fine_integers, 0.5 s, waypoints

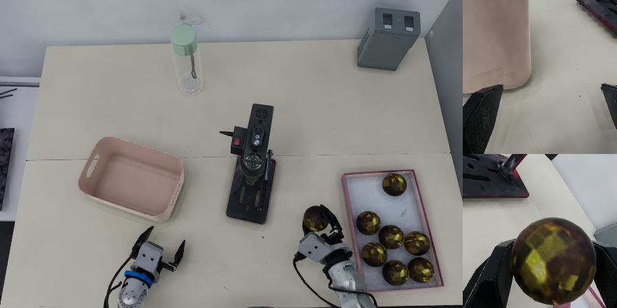R 313 -138 99, 91 32 -28, 42 -56 71, 57. L 266 214 39, 87 -35 -33, -39 -92 -5, 81. Camera 55 58 1079, 39 0 -92, 3 -100 1
31316,-13803,9854,19112,12775,16764,5662,26647,21388,3903,23614,-5189,16888,8120

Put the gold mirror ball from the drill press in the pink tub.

29544,-4340,9624,12034,17884,17323,4994,25781,11991,7434,20325,-7903,15857,8120
